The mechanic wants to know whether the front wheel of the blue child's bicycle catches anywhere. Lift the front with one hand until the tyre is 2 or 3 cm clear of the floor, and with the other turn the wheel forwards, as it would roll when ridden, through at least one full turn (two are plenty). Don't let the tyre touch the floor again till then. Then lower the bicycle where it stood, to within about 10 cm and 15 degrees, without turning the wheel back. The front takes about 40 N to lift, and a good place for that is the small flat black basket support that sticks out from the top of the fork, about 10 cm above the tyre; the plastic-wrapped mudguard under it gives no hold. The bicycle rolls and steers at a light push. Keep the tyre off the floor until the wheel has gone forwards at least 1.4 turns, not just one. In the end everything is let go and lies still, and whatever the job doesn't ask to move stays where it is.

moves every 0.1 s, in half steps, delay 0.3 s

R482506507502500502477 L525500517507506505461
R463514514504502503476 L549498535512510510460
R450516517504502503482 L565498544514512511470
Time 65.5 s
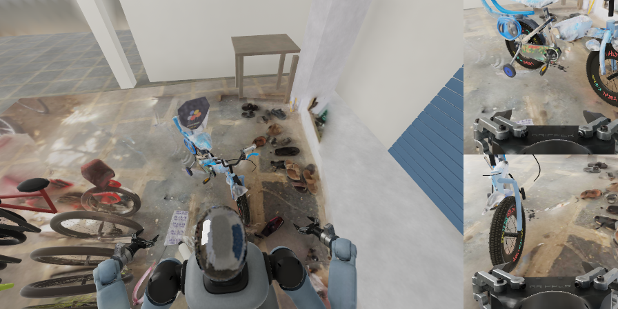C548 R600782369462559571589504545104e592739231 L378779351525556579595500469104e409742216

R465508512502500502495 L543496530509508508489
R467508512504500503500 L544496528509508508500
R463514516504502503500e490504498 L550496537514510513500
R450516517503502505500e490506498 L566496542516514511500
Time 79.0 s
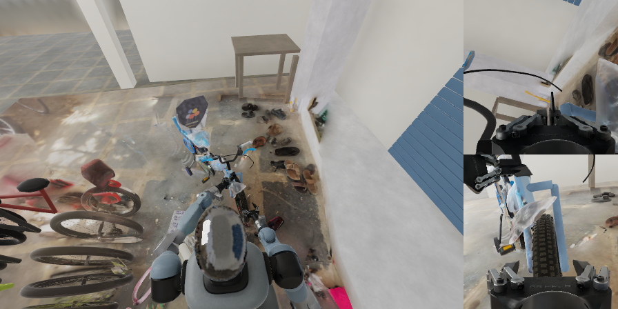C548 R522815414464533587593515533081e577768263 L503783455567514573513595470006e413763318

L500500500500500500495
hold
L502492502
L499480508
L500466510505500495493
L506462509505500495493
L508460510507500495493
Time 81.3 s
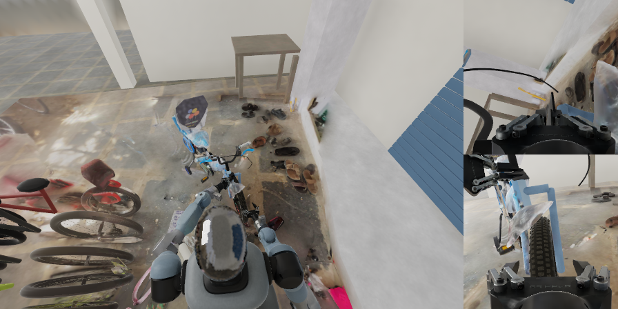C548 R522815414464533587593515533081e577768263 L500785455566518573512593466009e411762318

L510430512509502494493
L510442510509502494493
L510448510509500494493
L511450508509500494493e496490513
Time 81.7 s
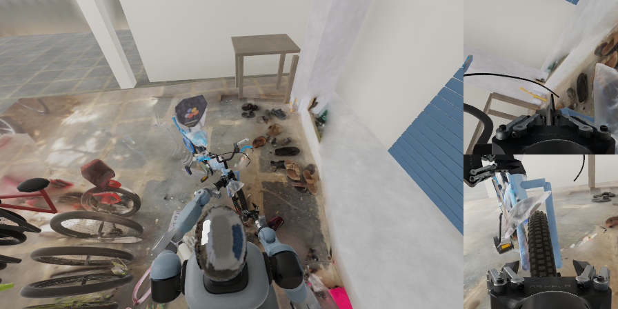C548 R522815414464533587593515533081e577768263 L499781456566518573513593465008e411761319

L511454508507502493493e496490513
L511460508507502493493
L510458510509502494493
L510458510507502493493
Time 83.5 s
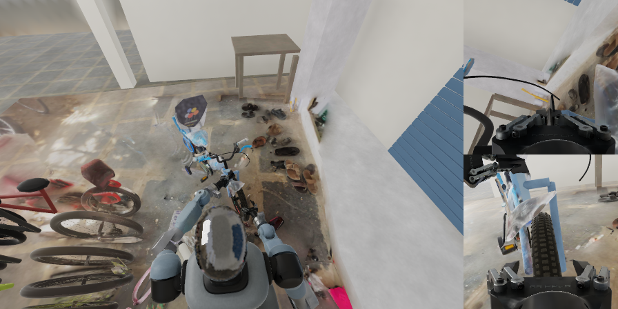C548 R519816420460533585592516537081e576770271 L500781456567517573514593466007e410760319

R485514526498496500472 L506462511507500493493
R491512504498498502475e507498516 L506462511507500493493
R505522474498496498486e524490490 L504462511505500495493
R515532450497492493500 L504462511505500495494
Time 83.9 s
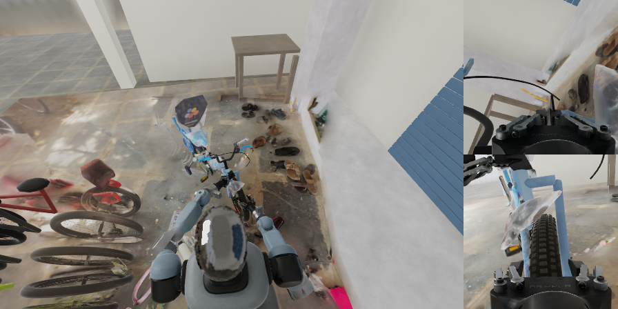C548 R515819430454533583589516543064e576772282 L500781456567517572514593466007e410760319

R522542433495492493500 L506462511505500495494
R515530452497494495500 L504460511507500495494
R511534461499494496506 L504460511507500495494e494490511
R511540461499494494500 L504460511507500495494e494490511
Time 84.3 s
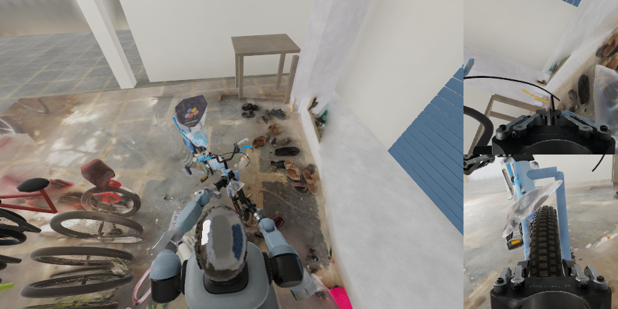C548 R517823425452535581588515545050e579771281 L500781456567517572514593466007e410760320

R515560450496494491500 L504462511507500495494
R509548459495496495500 L504460513507498495494
R506552467497496495500 L501458514507498495493
R505560470499496492500 L501458514507500495494
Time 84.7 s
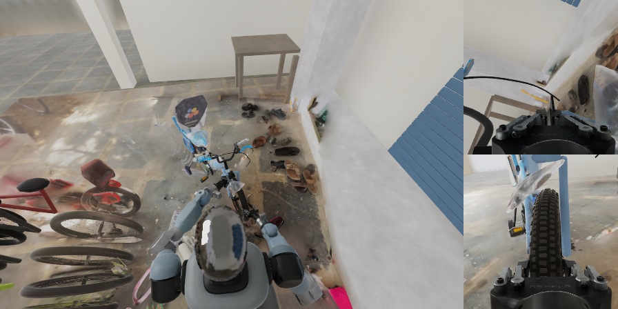C548 R520830417451538579587511549049e583769276 L500781456567517572514593466007e409760320

R506578465496496489500 L504458513507500495494
R505560474495498493500 L504456513507500493493
R501556484497498493500e479510502 L506454511507500493493
R499562492499498492500e472514511 L506456511507500493493
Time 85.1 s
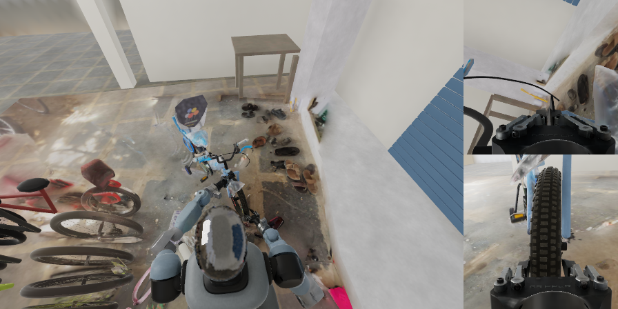C548 R522841411451541577586507551048e584768275 L500782456567517572514593466007e409760320

R500574490497500493500 L506454511507500493493
R501556492497500495500 L508450510507500493493
R500556500497500493500 L510450510507502493493
R496564509498500489500 L510450510507502493493
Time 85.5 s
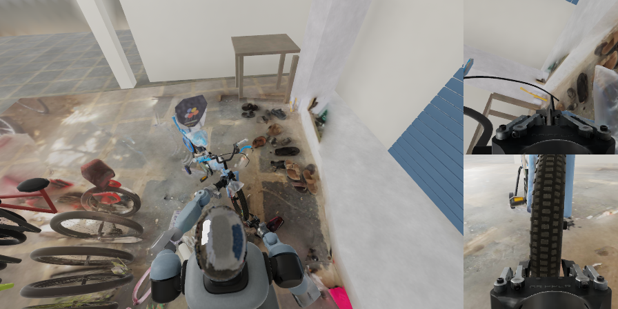C548 R523853407453545576585503552047e580770276 L499783457566517573513593465008e409760320

R494574511498502489500 L511450508507502493493
R496548509499502494500 L511450508507502493493
R493546519499502494500 L511450508507502493493
R489556528499504492500 L511450508507502493493
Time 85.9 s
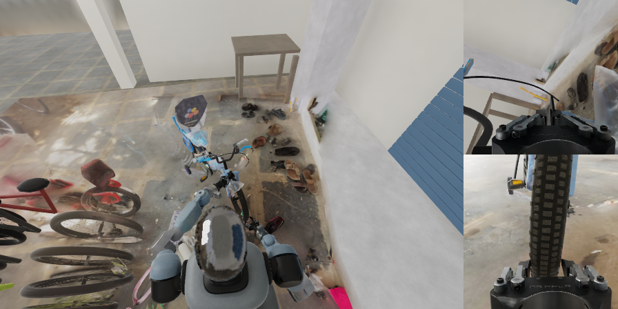C548 R523866407455549575585498552047e576772281 L499783457566517573514593465008e409760320

R485564536497504491500 L511450508507502493493
R489540528 L511450508507502493493e496490511
R495512519500502498514 L511450508507502493493e496490513
R498498512502502500505 L513452508509502496493
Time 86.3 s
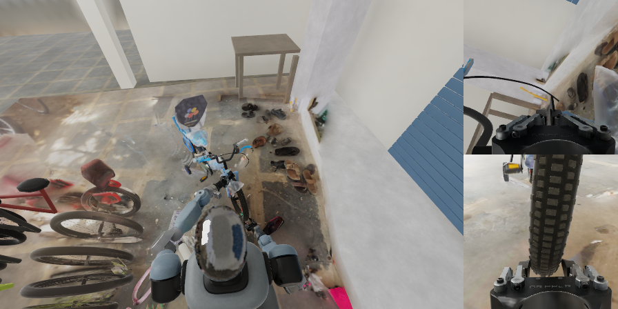C548 R522878410459553575586494551047e569775289 L499783457566517573514593465008e409760320

R503468496503500505528e533492484 L513452508509502494493
R505444481503498509523e556488457 L511450508509500494493
R507432471503494509518 L511450508507500493493
R496448477503496509505 L511452508507502493493
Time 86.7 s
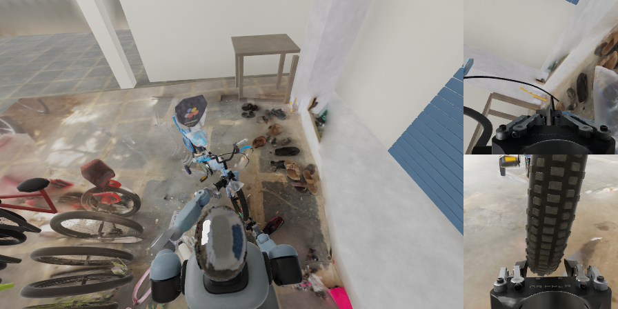C548 R521881413461553575587493550058e566775294 L499783457566518573514593465008e408759321

R496444489503498507500 L511452508507502493493
R497434491501498508500 L511452508507502493493
R501422494502498511500 L511452508507502493493
R499444496503498509500 L511452508507502493493
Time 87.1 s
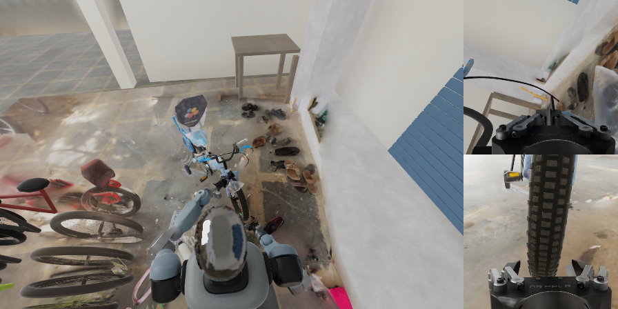C548 R523870409457550575586497551078e576772286 L499782457566517573514593465008e408759321

R494446501503500509500 L511452508507502493493
R493436507501502508500 L511452508507502493493
R494422511502500511500 L511452508507502493493
R494442509503500509500 L511452508507502493493
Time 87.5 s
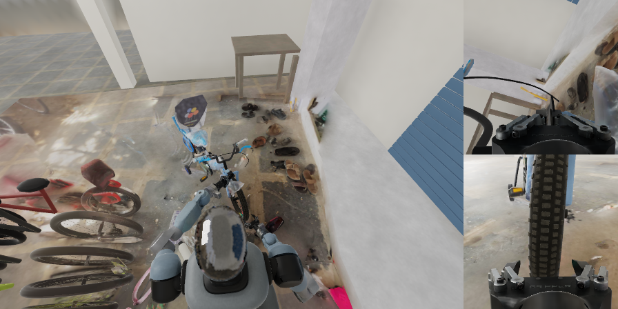C548 R523858408453546575585502552078e582770280 L499782457566517573514593465008e408759321

R494450513503502507500e498500487 L511452508507502493493
R488442520503504509500 L511452508507502493493
R485428530502504511500 L511452508507502493493
R488450520503502507500 L511452508507502493493
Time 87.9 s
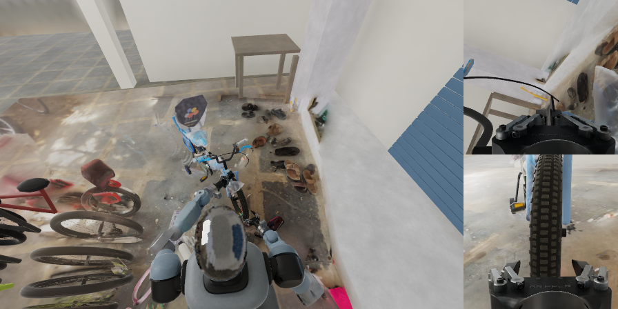C548 R522846410451543576586507551078e585768277 L499782457566517573514593465008e408759321

R487454526503502507500 L511452508507502493493
R485448536503504509500 L511452508507502493493
R479432549504506509500 L511452508507502493493
R484454534503504507500 L511452508507502493493
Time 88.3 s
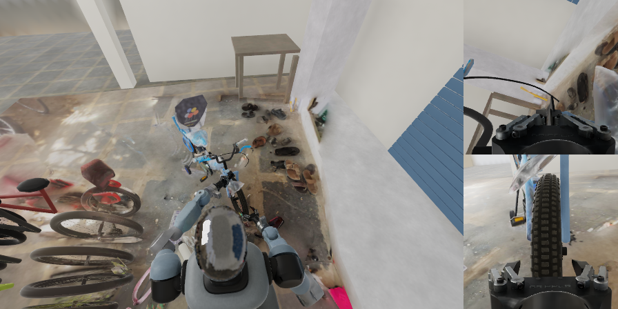C548 R520835414451540577586511549078e584768276 L499782457566517573514593465008e408759321

R481462539503504507482 L511452508507502493493
R481464549503508507482e465518524 L511452508507502493493
R475454562505508507487e458520531 L511452508507502493493
R482470542503506505500 L511452508507502493493
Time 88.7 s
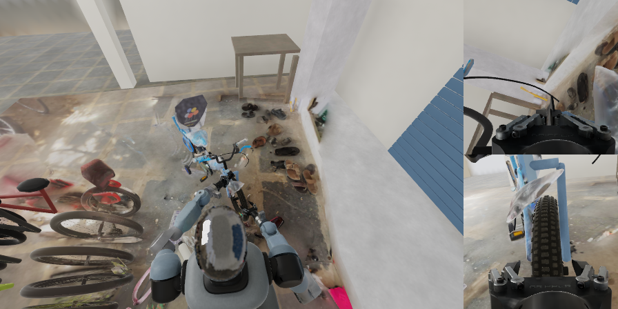C548 R517826421451536579587514547076e582770279 L499782457566517573514593465008e408759321

R495488517502502502481 L511452508507502493493
R500504500498500500482 L511452508507502493493
R511518473498496498490 L511452508507502493493
R517530450497494495500 L511452508507502493493
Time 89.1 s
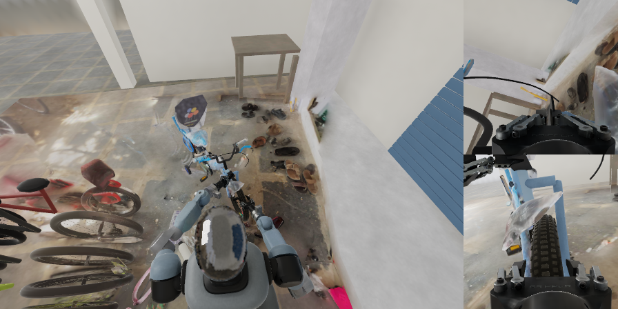C548 R514819430454533582589516543058e576772283 L499782457566517573514593465008e408759321

R524540435495492493500 L511452508507502493493
R516528454497494495500 L511452508507502493493
R513534462499496496500 L511452508507502493493
R513544460499496494500 L511452508507502493493
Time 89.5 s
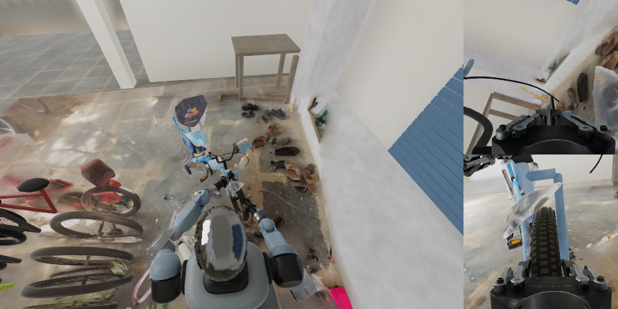C548 R516823424452535581588515546047e579771280 L499782457566517573514593465008e408759321

R517564450496494491500 L511452508507502493493
R511546463497496493500 L511452508507502493493
R509548471497496493500 L511452508507502493493
R507560471497496491500 L511452508507502493493
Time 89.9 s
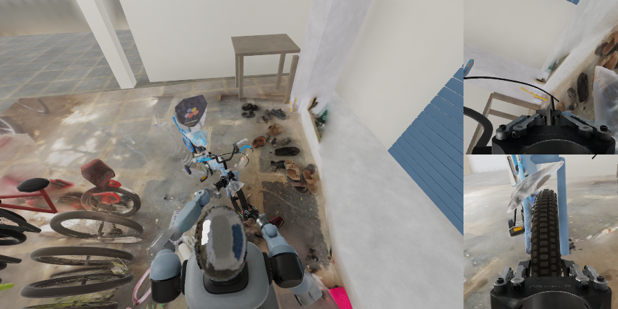C548 R520831416451538579587512548046e582769276 L499782457566517573514593465008e408759321

R510574467496496491500 L511452508507502493493
R506552477497498493500 L511452508507502493493
R502554486497498493500 L511452508507502493493
R499562492499498492500 L511452508507502493493
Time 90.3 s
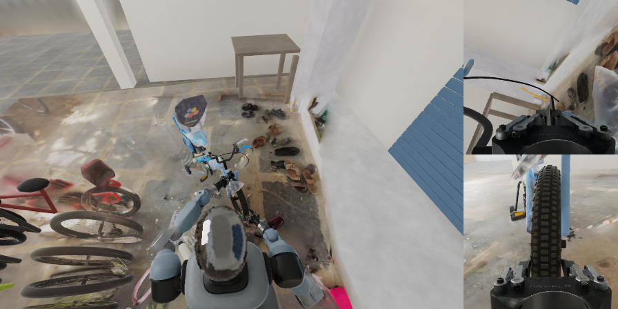C548 R522841410451541577586507551046e583768275 L499782457566517573514593465008e408759321

R500576490497500491500 L511452508507502493493
R501558492497500493500 L511452508507502493493
R498556500497500493500 L513452508507502493493
R495564507497500491500 L513452508507502493493
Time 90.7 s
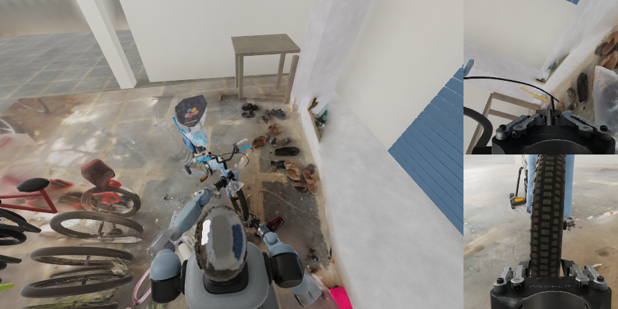C548 R523853407452545576585503552046e581770277 L499782457566517573514593465008e408759321

R494574511497502491500 L511452508507502493493e496490511
R496550509499502494500 L511452508507502493493e496490511
R493548519499502494500 L513452508509502496493
R491556529499504492500 L512450510509500494493
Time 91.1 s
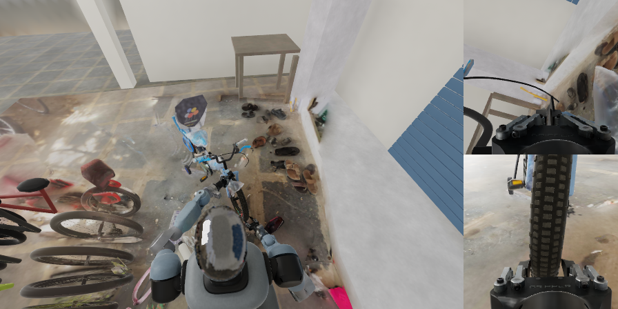C548 R523866407455549575585499552047e577772282 L499782457566517573514593465008e408759321

R487564536498506489500 L510450510509500494493
R491538529499504494500 L510450510509502494493
R495512517500502498505 L513452508507502493493
R498498512502500500505 L513452508507502493493
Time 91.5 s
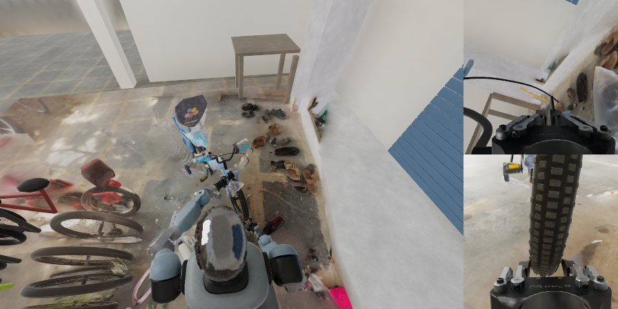C548 R521878410459553575586494551047e570774290 L499783457566517573514593465008e407758321

R502468498503498505530 L511450508507502493493
R505440485503498509528 L511448508507502493493
R511430473502496511519e563484444 L511444508507502493493
R502448480503496509506e547486466 L511444508507502495493
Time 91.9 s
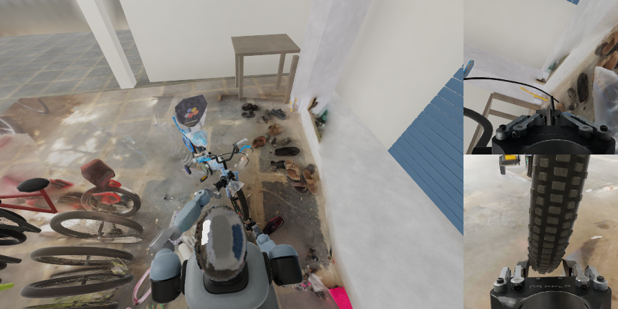C548 R521881412461553575586493550055e567775294 L499782457566517573514593465008e407758321

R496444489503496507500 L512442510509502494493
R490434488502498511500 L512440510509502494493
R499422492502498511500 L512438510509502494493
R499446494503500507500 L512438510509502494493
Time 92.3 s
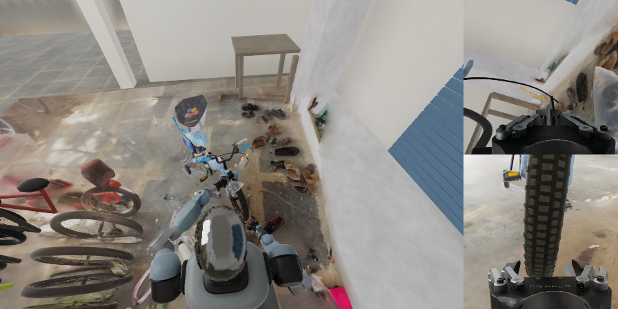C548 R523870409457550575586497551078e576772286 L499782456566518573514593465008e407758321

R495444503503500507500 L513438508509502494493
R491436504500500510500 L515438509509502494493
R496422513502500511500 L515440509509502494493
R494446509503500507500 L515440509510502492493
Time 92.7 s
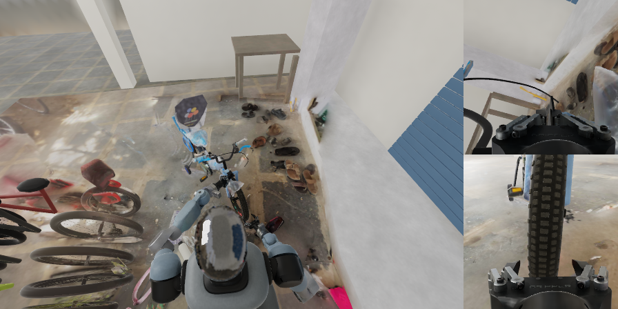C548 R523858407453547575586502552078e582770280 L499782457566518573513593465008e407758321

R492450513503502507500 L515440509510502492493
R488442520501504508500 L515440509509502494493
R488428530502504511500 L515440509509502494493
R492448521503502507500e491504492 L515440509510502492493
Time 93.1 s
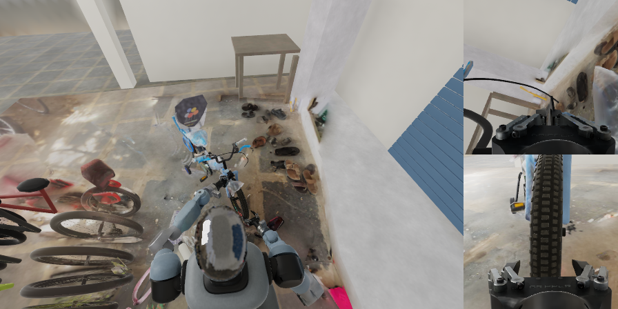C548 R522846410451543576586506551078e585768277 L499782457566518573513593465008e407758321

R489454527503502507500e484508499 L515444509508502491493
R481450535503506509500 L515448509507502493493
R480440543504506509500 L515450509509502494493
R486452534503504507500 L513450508509502494493
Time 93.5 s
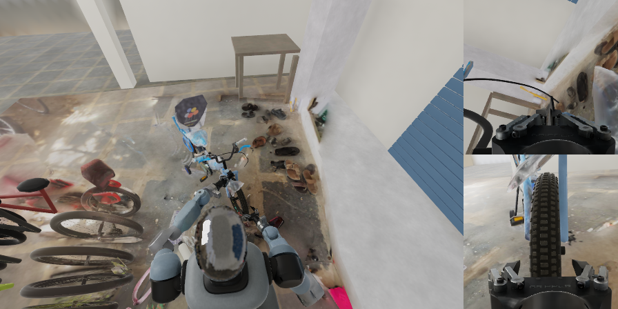C548 R520835414451540577586511550078e584768277 L499781457566518573513593465008e407758321

R488468530503504505482 L513452508507502493493
R486474532503504505482 L513454508508502491493
R485478530501504504487 L513454508508502491493
R490482525 L512454510507502493493
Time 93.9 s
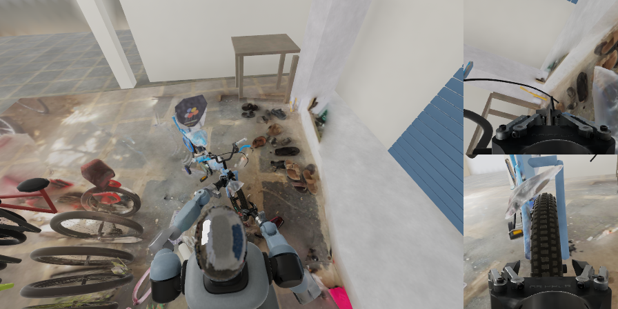C548 R518826421452536580587514547076e582770279 L499781457566518573513593465008e407758321

R490484521501502504500 L512456510507500493493
R493486517 L512456510507500493493
R494492513 L512456510507500493493
R494492511500502502500 L512456510507500493493
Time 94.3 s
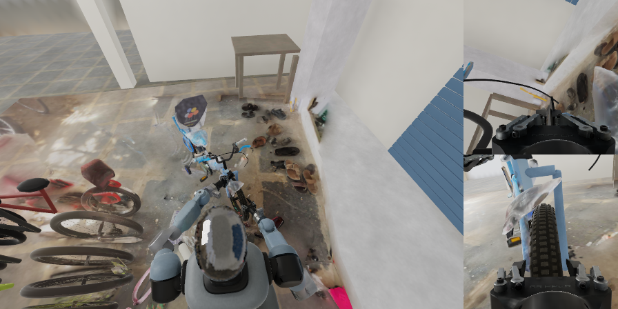C548 R515823426453535581588515545061e579771282 L499782456567518572513593465008e407758321

R494492511 L512456510507500493493
R494492509 L511458508507502493493
R496490511502502502500 L511458508507502493493
R494492509 L510458510507500493493
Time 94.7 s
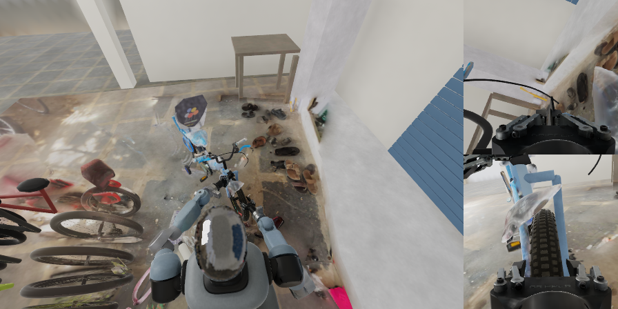C548 R514821428453534581588516544061e578772283 L499782457566518573513593465008e407758321

R497496506 L510456510507500493493
L510456510507500493493
L510458510507500493493
L510458510507500493493
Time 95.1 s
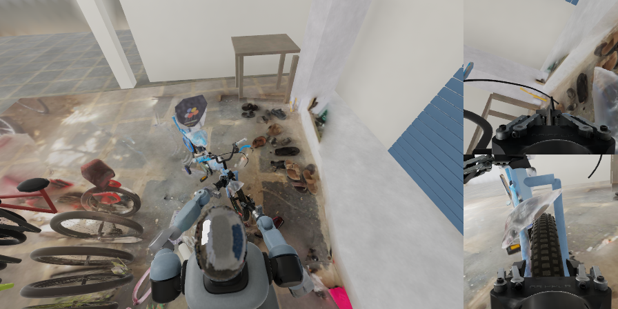C548 R514820430453533582588517544061e577772284 L499782457567518572513593465008e407758321

L510456510507500493493
L510458510507500493493
L510458510507500493493
L511458508507500493493
R500500502503502492500 L511458508507502493493
R497502504507504485500 L511460508507502493493
R490506500507504483480 L510458510507500493493
R490510500505504485480 L510458510507500493493
R502520476502502490489 L510458510507500493493
R519534451497500495500 L511456508507500493493
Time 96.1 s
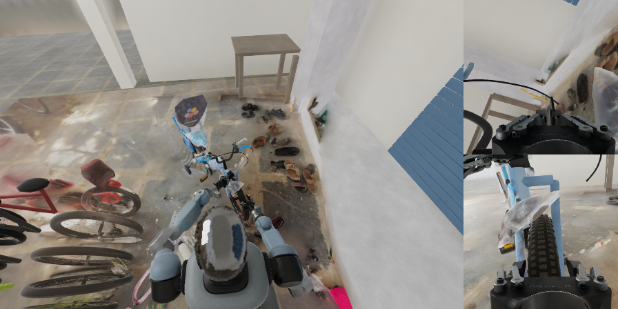C548 R514820431458534584590509542059e576772284 L499782456567517572513593465008e407758321

R526544434492498497500 L511456508507502493493
R519534451492498497500 L511456508507502493493
R516538458494500497506 L511454508507500493493
R516548458496500497500 L510454510509500494493
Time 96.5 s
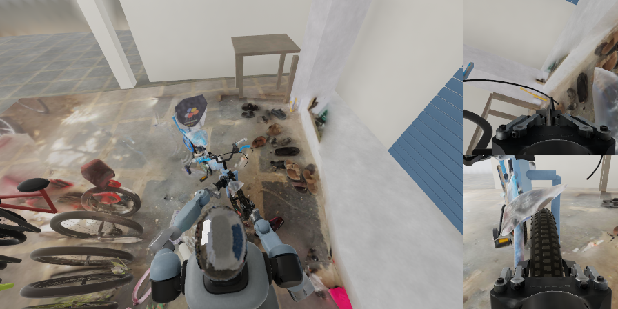C548 R516824426461535585591503540049e576772280 L499782457566518573514593465008e407758321

R519564449492498497500 L510454510509500494493
R514558456492498497500 L510454510507500493493
R510560465492500497500 L510452510507500493493
R508566469494500497500 L510452510507500493493
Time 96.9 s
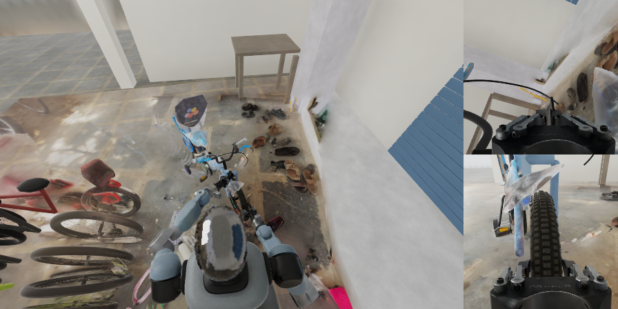C548 R519831418462538584592503540048e578770275 L499782457566518573513593465008e407758321

R510578465492498497500 L510452510507502493493
R507564471492498497500 L513452506508502491493
R503562482492500497500 L513450506508502491493
R500566490 L513450508508502491493
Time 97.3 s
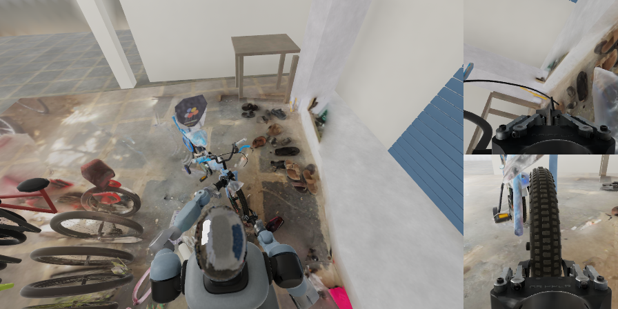C548 R522842412462541583591503540047e578770273 L499783457566518573513593465008e407758321

R500576490494500499500 L513448508508502491493
R499556494494498497500 L515448509508502491493
R496556501494498497500 L515446509510502492493
R492564509494498497500 L515448509509502494493
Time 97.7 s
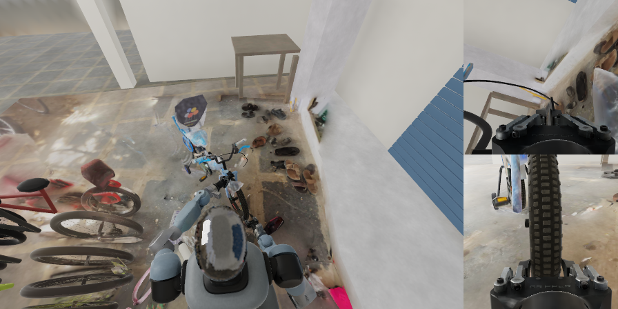C548 R523855408463545581592503540047e576771275 L499783457566518573513593465008e407758321

R492572513 L515448509509502494493
R492550511498500500500 L515448507507502493493
R490548521496500499500 L515448507508502491493
R485554530494500497500e473506570 L515448507508502491493
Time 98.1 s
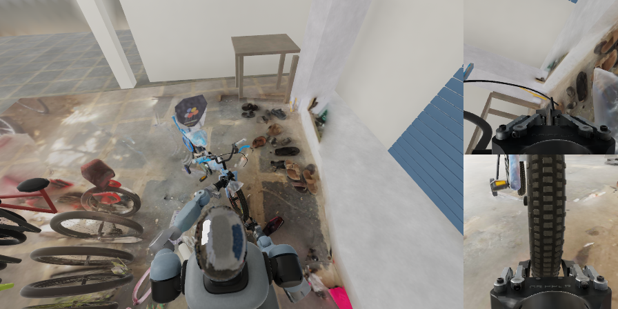C548 R522869408463549579591503541047e572774281 L499783457566518573513593465008e407758321

R483560536e464504585 L515448507507502493493
R486538530498498498500 L515448507507502493493
R493514519500498500514 L515448507507502493493
R496496511502500500511 L515448507507502493493
